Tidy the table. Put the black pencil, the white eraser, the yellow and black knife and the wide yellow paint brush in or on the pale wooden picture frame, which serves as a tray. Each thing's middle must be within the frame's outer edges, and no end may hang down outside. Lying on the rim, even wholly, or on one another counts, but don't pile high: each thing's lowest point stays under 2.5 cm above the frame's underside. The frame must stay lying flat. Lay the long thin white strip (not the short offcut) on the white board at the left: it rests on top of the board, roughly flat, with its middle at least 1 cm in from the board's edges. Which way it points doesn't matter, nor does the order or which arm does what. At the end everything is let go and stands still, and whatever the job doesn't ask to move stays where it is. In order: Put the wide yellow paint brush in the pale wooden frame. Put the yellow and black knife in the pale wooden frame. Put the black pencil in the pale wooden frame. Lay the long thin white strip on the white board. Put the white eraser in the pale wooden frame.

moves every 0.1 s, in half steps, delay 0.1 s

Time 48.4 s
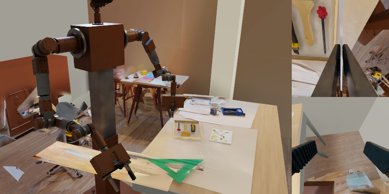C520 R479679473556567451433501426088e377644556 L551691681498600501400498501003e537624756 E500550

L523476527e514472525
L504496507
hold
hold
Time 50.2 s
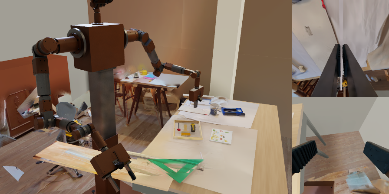C520 R479679473556567451433501425088e377644556 L605700743500600504438503422003e532619767 E500550

L501514575494470500498e484504506
L498510544497482500498e491504502
L499504517498494501498e497502500
hold
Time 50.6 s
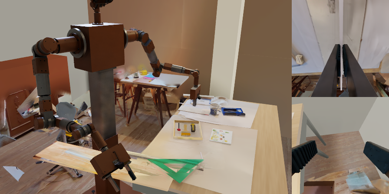C520 R479679473556567451433501425088e377644556 L605703757499600501454500411003e529620768 E500550

hold
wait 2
L499512498
L499522498
L499526498
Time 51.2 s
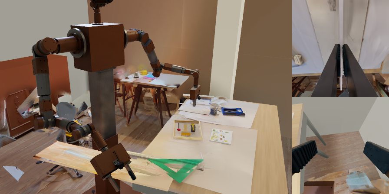C520 R479679473556567451433501425088e377644556 L605704757499600500454500411003e529620768 E500550

L499526498
L499526498
L500526497
L500518500
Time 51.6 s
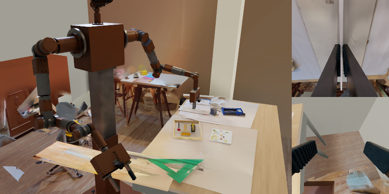C520 R479679473556567451433501425088e377644556 L605710757499600500454500411003e529621766 E500550

L499512498
L500506500500500500516
L500502500500500500516
L500500500500500500509
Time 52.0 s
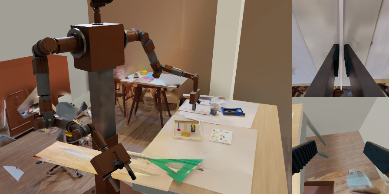C520 R479679473556567451433501425088e377644556 L605712757499600500454500411013e529622765 E500550

hold
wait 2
L500488500
L500476500
L500474500502500499532
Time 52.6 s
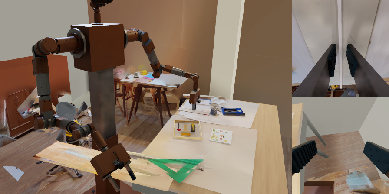C520 R479679473556567451433501425088e377644556 L605711757499600500454500411018e529622765 E500550

L500474500502500499532
L500472500500502500522
L501472502500502500510
L501474502500502500500
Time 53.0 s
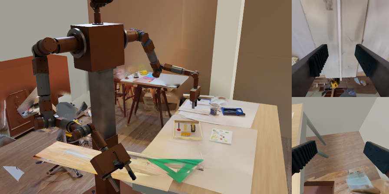C520 R479679473556567451433501425088e377644556 L605705756499600501453500412050e529620767 E500550

L500472500500504500500
L501482502
hold
hold
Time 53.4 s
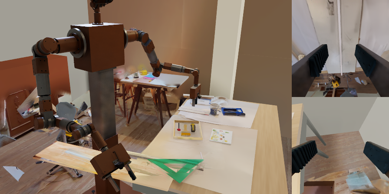C520 R479679473556567451433501425088e377644556 L605701756499600500452500412050e529619769 E500550

hold
L499506520498502501500e503490510
L497518571498506504500e512466535
L500518632500510506500e521436555
L508502665501508502500e528420560
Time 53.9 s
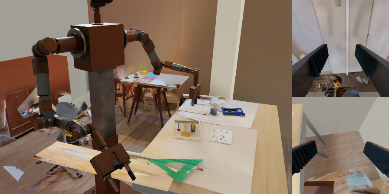C520 R479679472556567451433501426088e377644557 L605703766497600499448497415050e530614773 E500550

L517486660503504497500e528424550
L515482612505502496500e519448531
L505490549e505478515
L499496508
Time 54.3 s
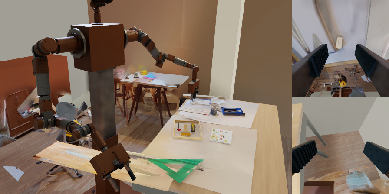C520 R479679473556567451433501426088e377644556 L608701793499600500446500416050e535601782 E500550

hold
hold
hold
L503512500500508500495
L504524499500516500495
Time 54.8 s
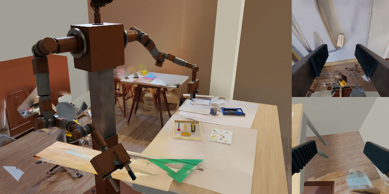C520 R479679473556567451433501425088e377644556 L608702794499600501445500417049e535601783 E500550

L505526496500516500500
L503524497500516500500
L503526497500516500500
L505526496500516500500
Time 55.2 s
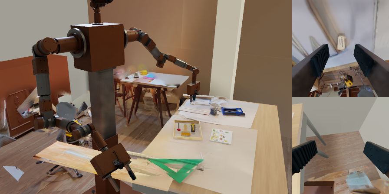C520 R479679473556567451433501425088e377644556 L608707794499600501435500424046e538602780 E500550

L505526496500510500500
L502526499
L500518497500500500489
L500512497499500498489
